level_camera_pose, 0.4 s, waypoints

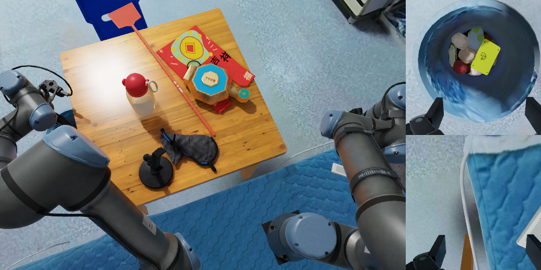R 508 958 342, -1 100 0, 16 0 -99, 87. L -558 1052 441, 0 100 0, 89 0 -46, 88. Camera 1046, 0 94 35, 100 0 0
R627740335499600500516500401087 L360763360500600500589500454088

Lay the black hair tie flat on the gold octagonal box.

R612732365500600500570500429087
